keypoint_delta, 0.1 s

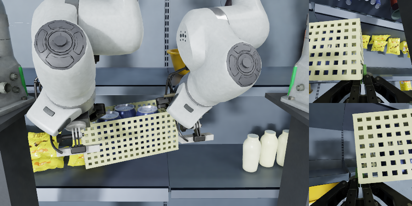R 42 224 696, -30 48 83, -94 0 -34, 5. L -192 242 615, -19 64 75, -96 4 -28, 5. Camera 565, 0 29 96, 100 0 0

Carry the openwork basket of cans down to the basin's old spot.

R495542517506501501514499507 L491534535513496507504497502
